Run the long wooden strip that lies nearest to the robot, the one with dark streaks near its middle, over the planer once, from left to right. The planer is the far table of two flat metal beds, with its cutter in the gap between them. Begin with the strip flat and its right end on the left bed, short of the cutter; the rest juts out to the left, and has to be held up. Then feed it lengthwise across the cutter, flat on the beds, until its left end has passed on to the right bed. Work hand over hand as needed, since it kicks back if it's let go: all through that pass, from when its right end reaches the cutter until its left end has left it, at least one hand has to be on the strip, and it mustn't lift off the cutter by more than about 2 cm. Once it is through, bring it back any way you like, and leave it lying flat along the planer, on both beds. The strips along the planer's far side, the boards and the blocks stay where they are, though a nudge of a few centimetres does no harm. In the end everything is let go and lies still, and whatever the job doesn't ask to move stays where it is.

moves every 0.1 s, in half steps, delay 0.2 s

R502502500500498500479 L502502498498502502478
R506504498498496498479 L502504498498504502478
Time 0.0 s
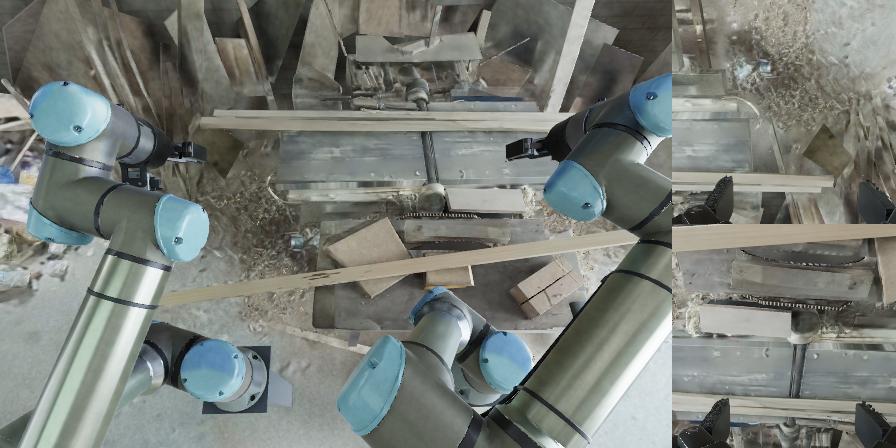C562 R600650370500588547400502496088 L418649368498588548400499498087

R524512498494482496479 L511516493491514507480
R538522497491472491494 L517526487487524511500
R571536495489458487500 L532552476479536519500
R587550492487450485500 L540566469477542520500
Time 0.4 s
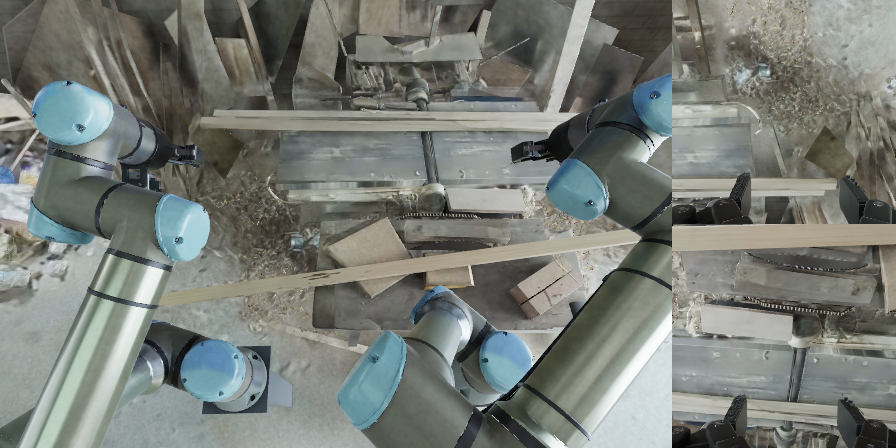C562 R603651370498589545401504490067 L419651367498589546400496503065

R613566488485446485500 L551590461472548522500
R619574488483444485500 L553598458472548522500
R627582487483446485500 L555608456472548524500
R627584487485444485500 L555610454474546524500
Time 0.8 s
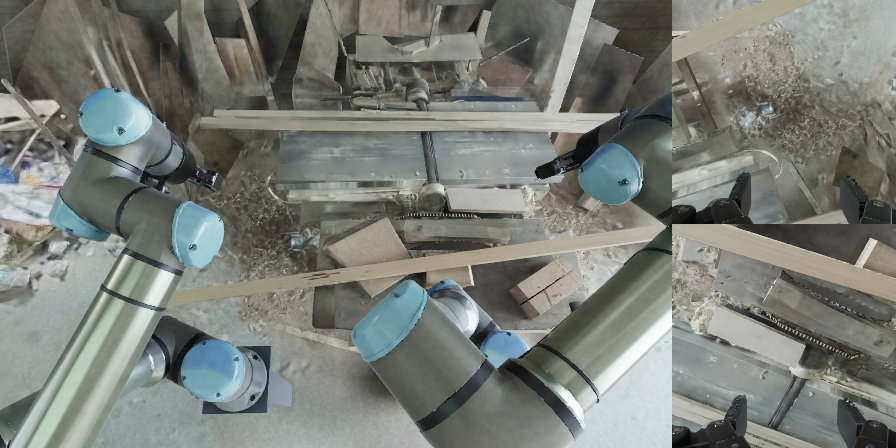C562 R619661369494593536409510459067 L426663361497595532406486531065

R629584487485446485500 L555612454474546524500
R629584487485444483500 L555610456474546522500
R629584487483444483500 L553612456472548522500
R629582487485444483500 L553612456472548524500
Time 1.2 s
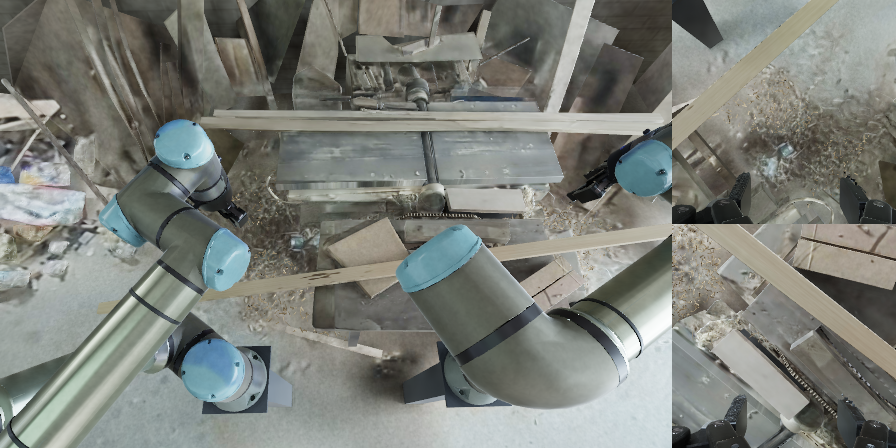C562 R642676366493597524430512430067 L437683353490598518422481560065

R629584487485446485500 L555612454472548524500
R629584487485446485500 L555612456472548524500
R625584487483446485500 L553612458472546522500
R623584489483444483500 L553612460472546524500
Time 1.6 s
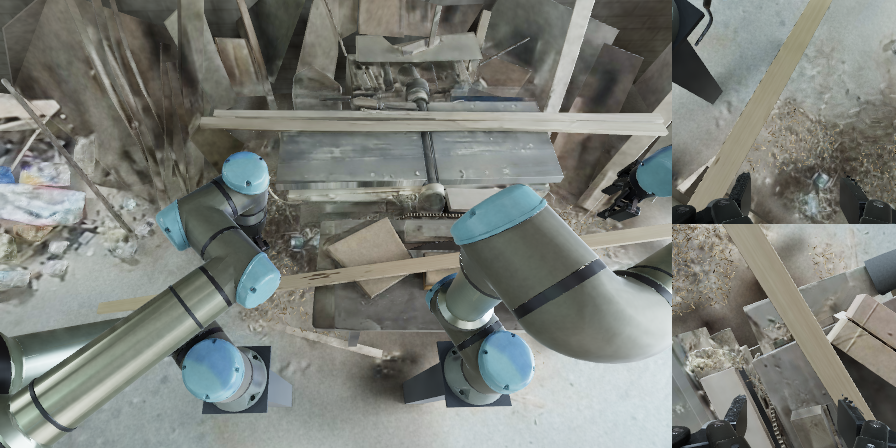C562 R665691364496599513460510409067 L446704345478597505447483583065

R607580490485446483500 L547604463474544522500
R593576491487448485500 L538600469474544522500
R563560492489462489500 L526580478481534515500
R542554495490472493500 L517568485485526511500
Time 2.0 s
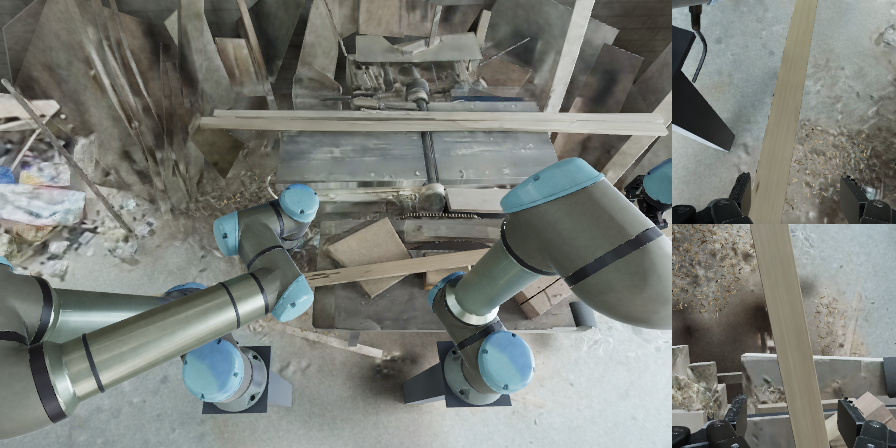C562 R686706362504600503494503400067 L455723338465594497474493596065

R518534497496488496500 L508544495494512506500
R506524500498494498500 L504530498498506504500
R500510500 L502512500
R500506500 L500506500
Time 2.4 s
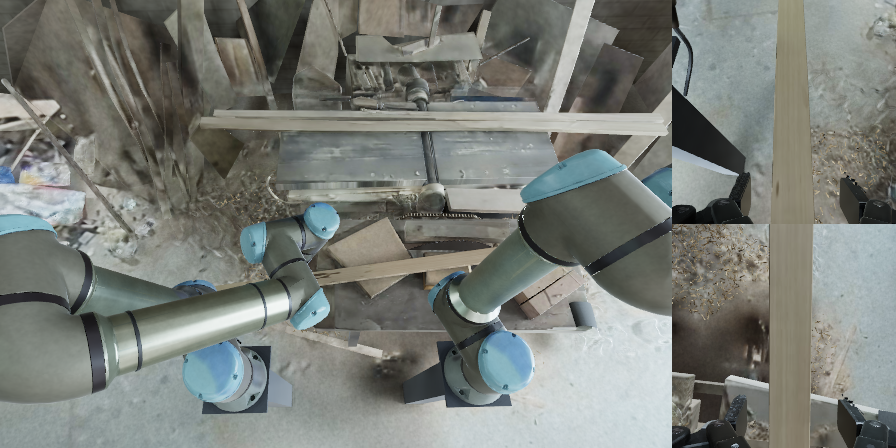C562 R694715361509600499510498401067 L458735335458591495489500599065

R500504500
hold
hold
hold
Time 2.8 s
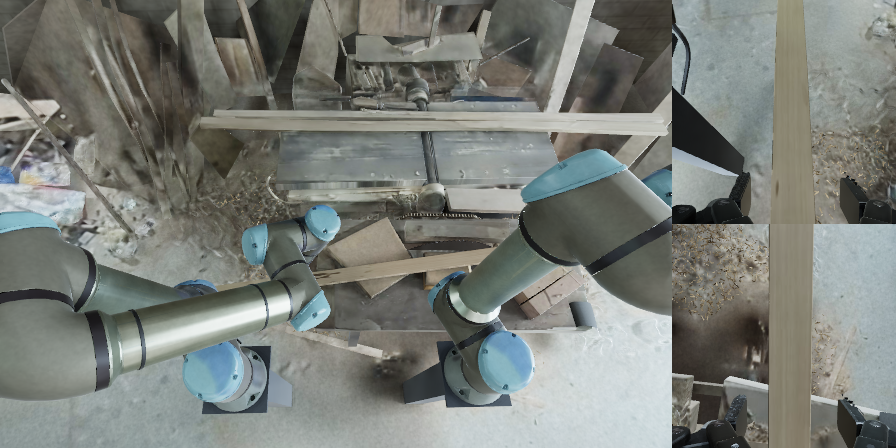C562 R694716361509600499510498401067 L458736335458591496489500599065

hold
R500504500 L500504502
R500506500 L500506502
R500520500 L502520504498500500500
R502532500 L502530504496500500500
R502548500 L504548502
R504554500 L504554500
R504552498 L504552498
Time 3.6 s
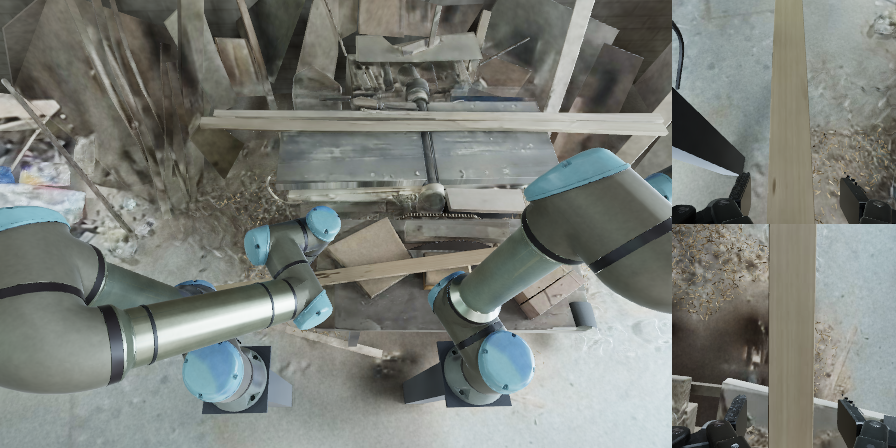C562 R694719361509600499510498401067 L459740336458591495489501599065

R504546498 L504544498
R502528498 L504528498
R500518498 L502516500
R500506498 L502504500
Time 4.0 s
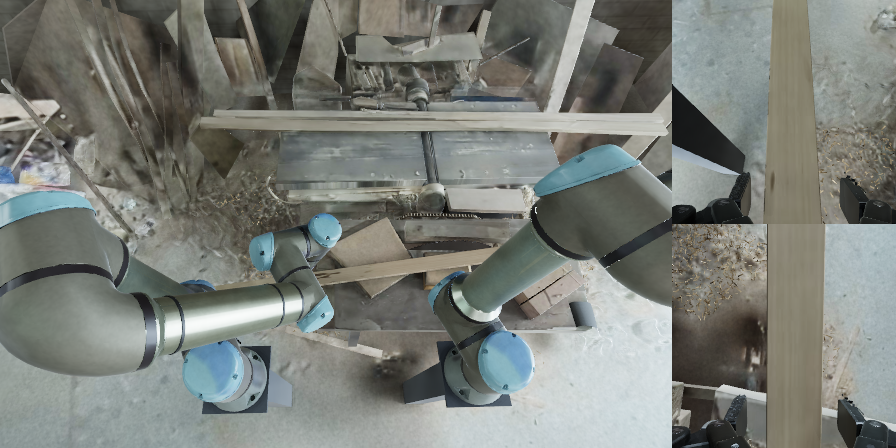C562 R695728361509600499511498401067 L459748336458590494489501599065

R500504498
hold
hold
R500500500500500500460 L500500500500500500460
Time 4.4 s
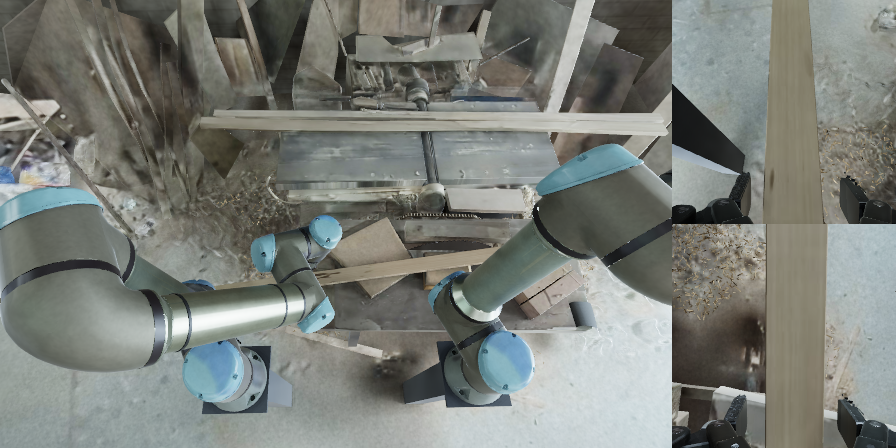C562 R695729361509600499511498401067 L460750336458590494489501599065

R500500500500500500460 L500500500500500500460
R498500500500500500460 L500500500500500500460
R498500500500500500460 L500500500500500500460
R498500500500500500460 L500500500500500500460
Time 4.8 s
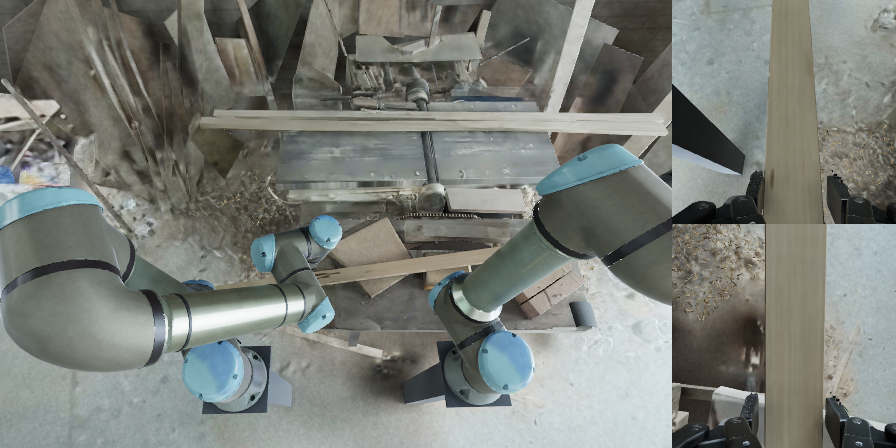C562 R695729361509600499510498401046 L460750336458590494489501599045

R498500500500500500460 L500500500500500500460
R500500500500500500460 L500500500500500500460
hold
hold
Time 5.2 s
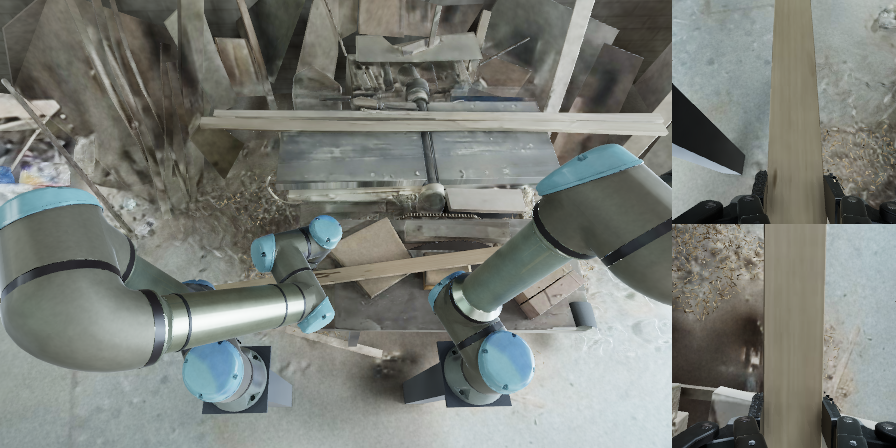C562 R695729361509600499510498401042 L460750336458590494489501599042

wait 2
R498498500 L500498500
R498496500 L500496500
R498486500 L498486500
R498476502 L500478500
R498464502 L500466502
R498462502 L500464502
R498464502 L500466502
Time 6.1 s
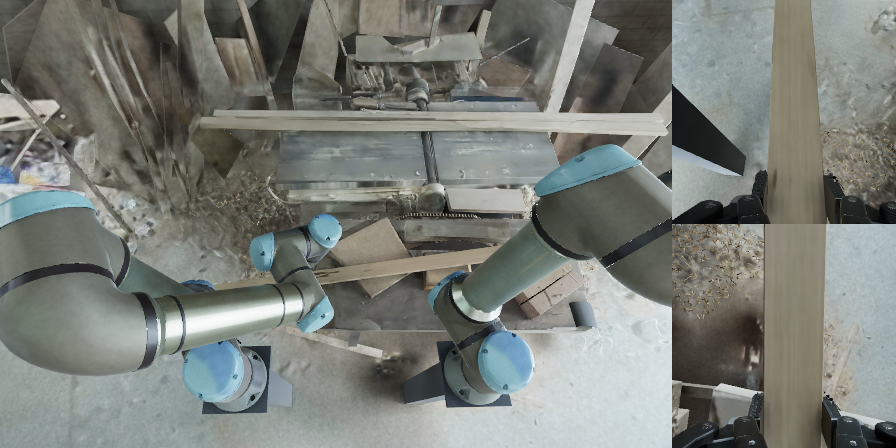C562 R695727361509600499511498401042 L459747336457590494489502599042

R500470502 L500472502
R500482502 L500482502
R500488502 L502490502
R500494502 L502496502
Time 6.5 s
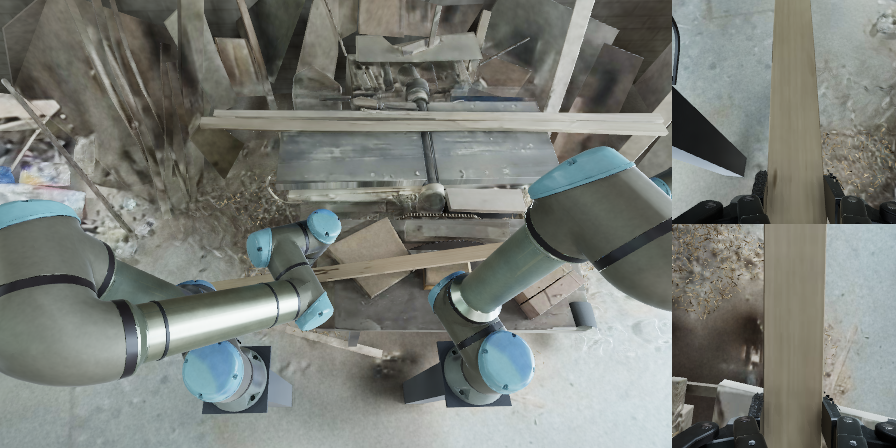C562 R694722361509600499510498401042 L459742336458590494489502599042

R500494502
R500496502
R500496502
hold
hold
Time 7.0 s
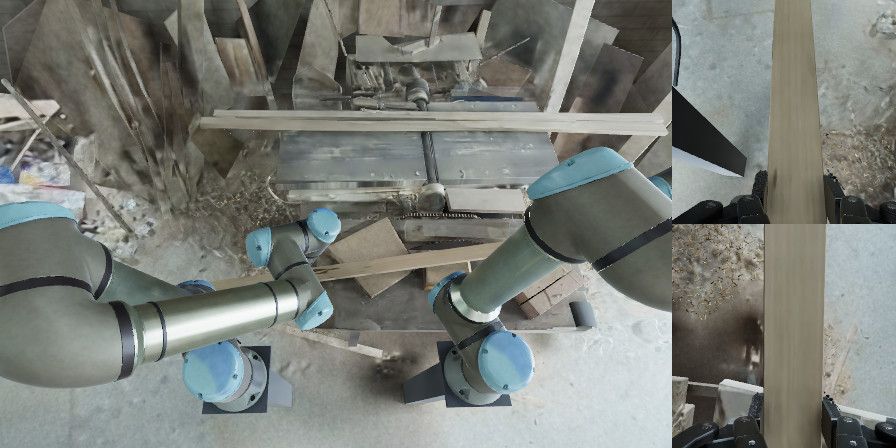C562 R694721361509600499510498401042 L459741336457590494489502599042

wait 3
R498500504 L498500504
R494502504 L496500506
R477506514 L477498520
R460508521500502502490 L460496533500502500490
R429514541 L428494559500502502490
R410516552500502504490 L407492574500504504490
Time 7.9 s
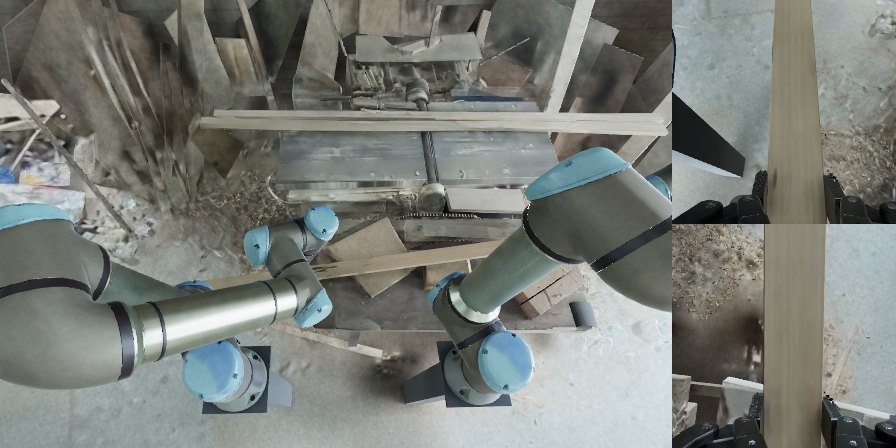C562 R692721362509600499510498401042 L456741338458590494489502599042

R387520568502502504490 L383492592
R379520574502504504490 L375492599500504504490
R368520581502504504490 L366492605
R368520581 L366492603500504504490
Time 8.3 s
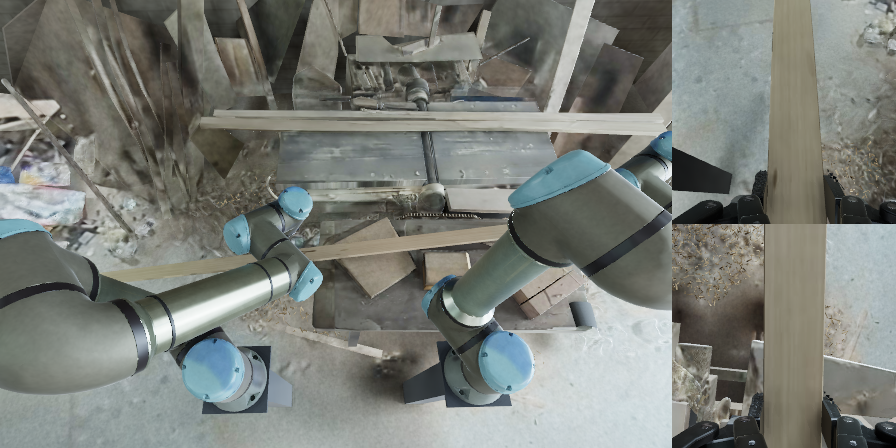C562 R675724372507600499509499400042 L439740352456590495491501600042

R368520581500502504490 L366492603
R368524579500502504490 L366492605500504504490
R368524579500504506490 L366492605
R368524579 L366492605502502504490
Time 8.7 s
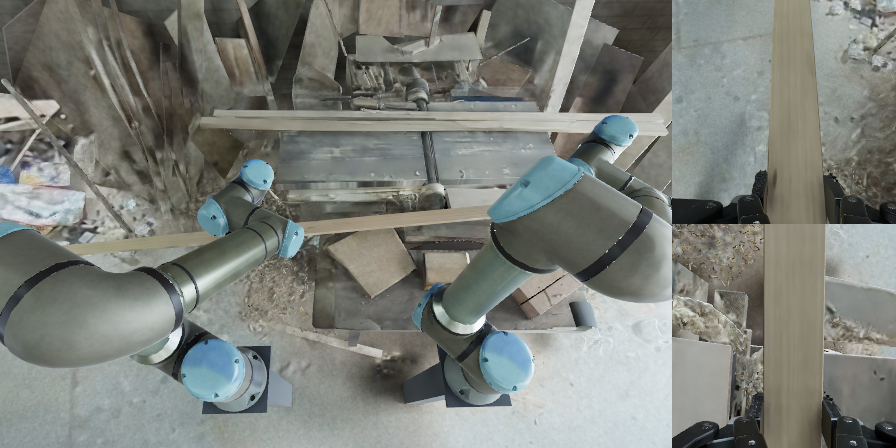C562 R652727387505600500507499400042 L415738371454589496493501600042

R368522581500502504490 L366492605502502504490
R368522581500502504490 L366492605502504504490
R368522581 L366492605
R366522581500504504490 L366494603500504504490
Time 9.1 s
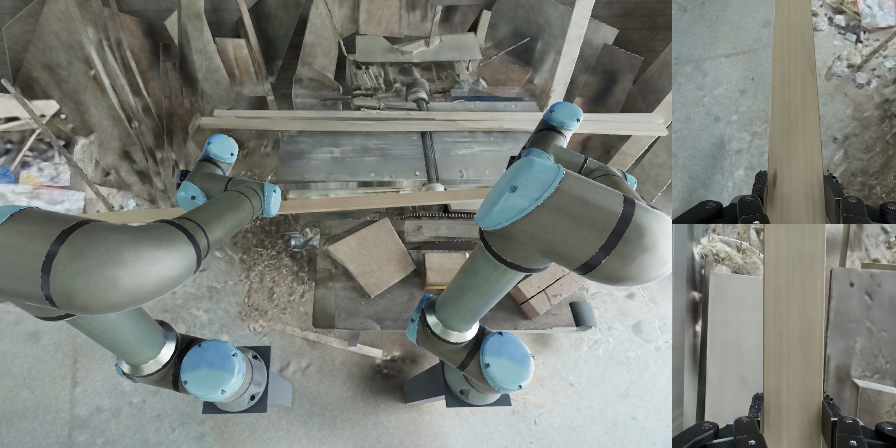C562 R628731402503600500505500400042 L390736390452588497495500600042

R368518583 L366496603
R368514587 L369498601
R367510591 L369500599
R365506595500500502490 L367500597
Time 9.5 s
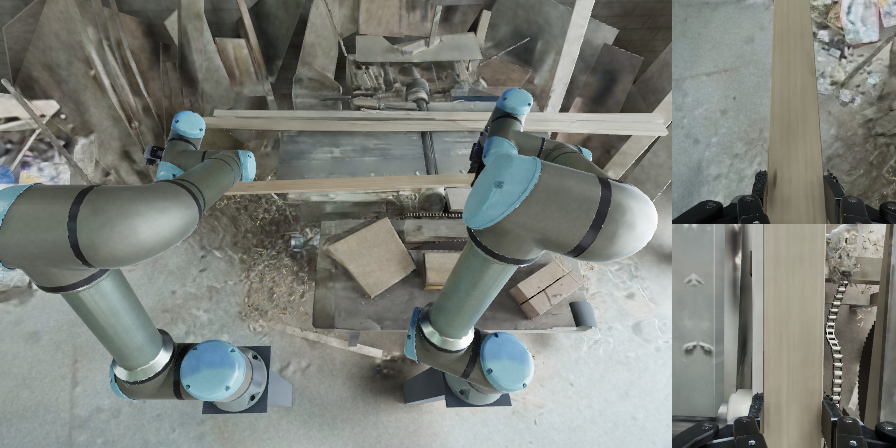C562 R604734417501600500503500400042 L366735409450587498497500600042

R365506595 L367504595
R367504595 L367504595
R368506587 L370506587
R368508579 L368508579
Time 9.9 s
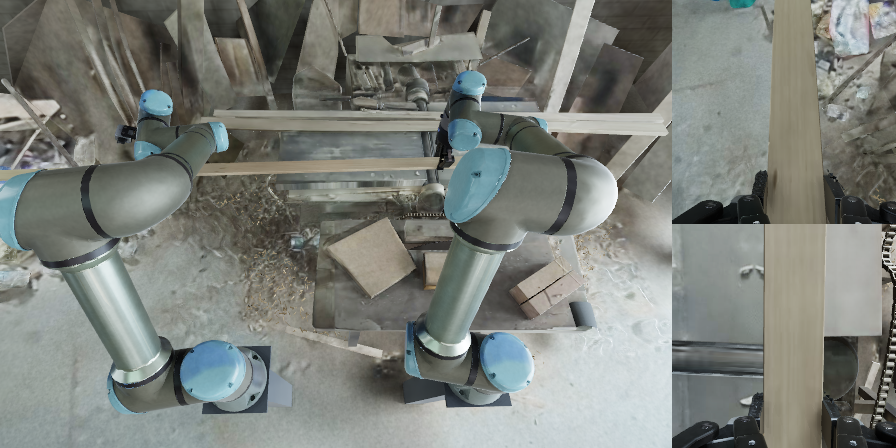C562 R580735434500600500503500400042 L342734427450587499497500600042

R368518557 L370518557
R369526543 L371528541
R368544519 L370544519
R369556509 L371556509
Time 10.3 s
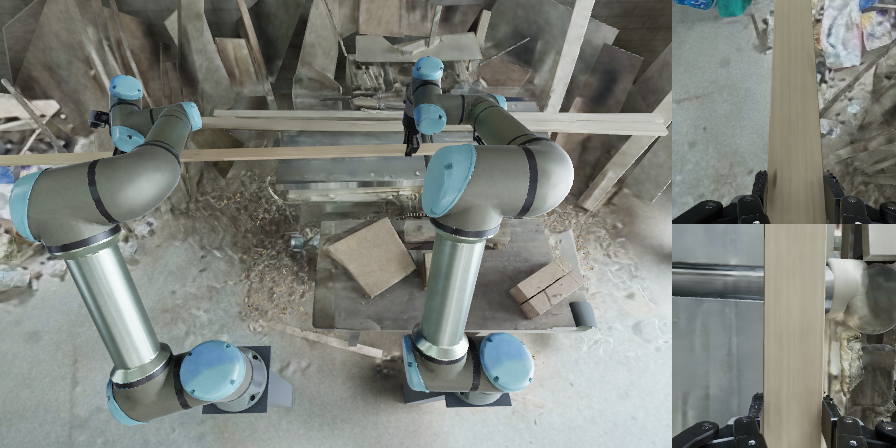C562 R556736448500600500503500400042 L318736441450587499497500600042

R374568499 L376570499
R378574499 L378576497
R396576497 L396578495
R412574498 L414574498
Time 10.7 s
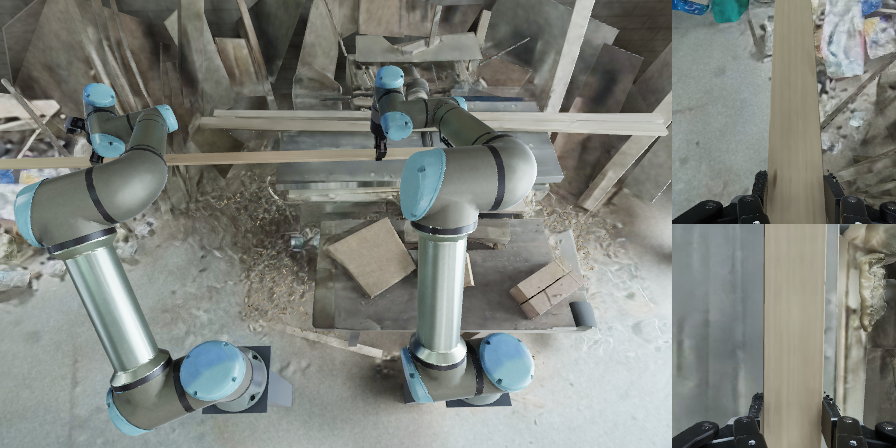C562 R532746449500600500503500400042 L295745442450587498497500600042

R444560498 L446560498
R462550499 L464550499
R486532499 L486534499
R492524499 L494526500
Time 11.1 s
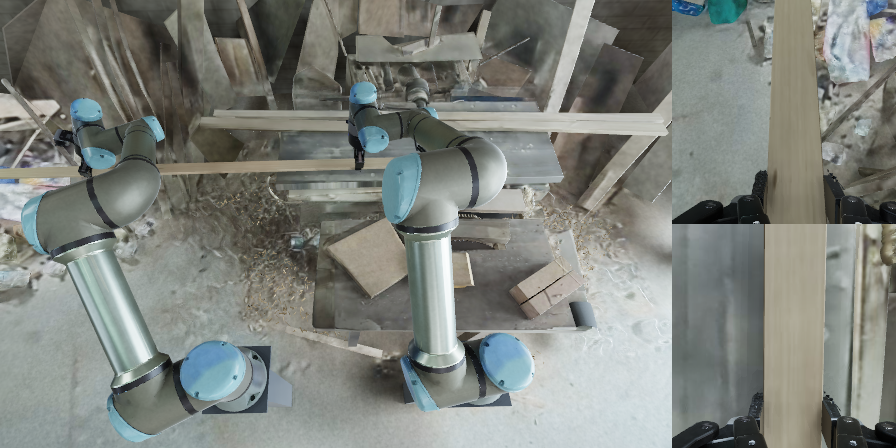C562 R518757449500600500503500400042 L280757442450587498497500600042

R500512500 L500512500
R500508500 L502508500
R500506498 L502506498
R500506498 L502506498
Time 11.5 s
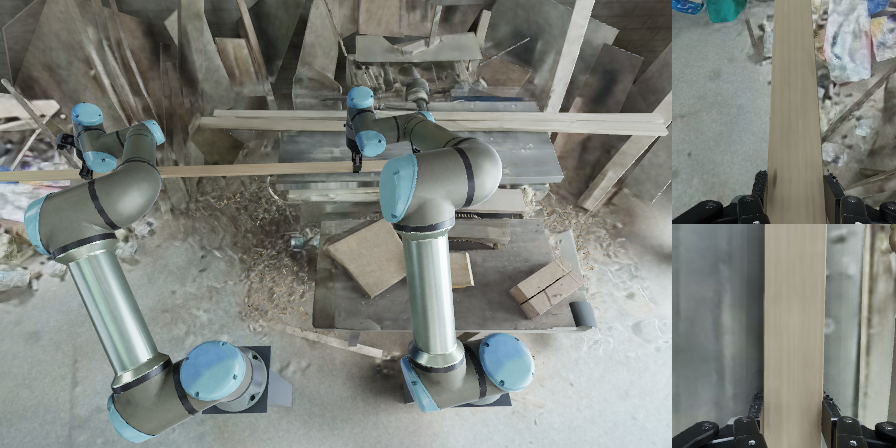C562 R516761449500600500503500400042 L279760442450587498497500600042

R500506498 L502506498
R500506498 L500504500
R500506498 L502504500
R500504498 L500504500
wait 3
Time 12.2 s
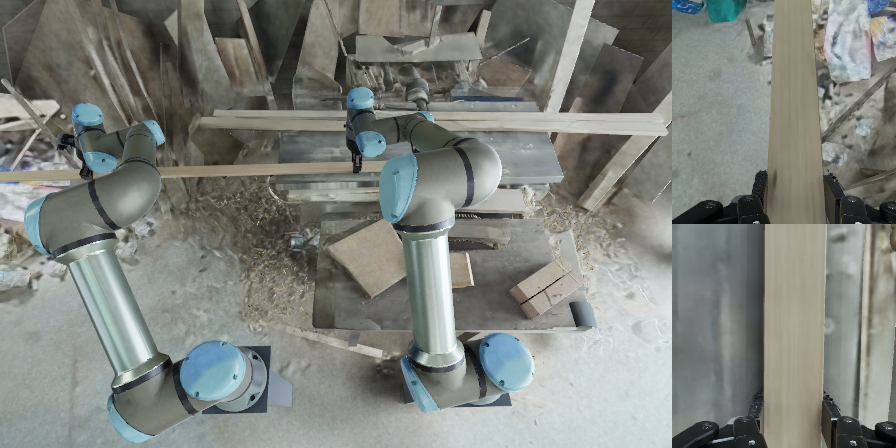C562 R516761449500600500503500400042 L279761442450587498497500600042

R500502500 L502504500
R500504500 L502506500
R500504500 L500506500
R500504500 L500506500
R500504502 L500506500
L500504500
R500504502 L500506500
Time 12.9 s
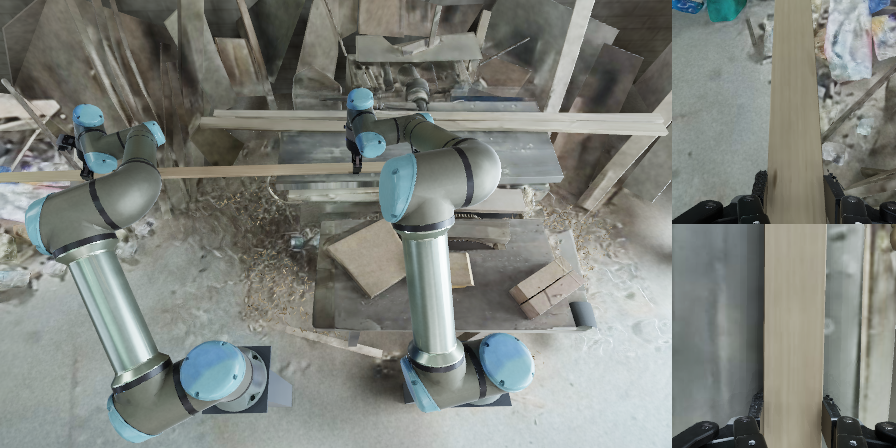C562 R516762449500600500503500400042 L279762442451587498497500600042

R500502502 L500506500
L500506500
R500502502 L500506500
R500504502 L500506500
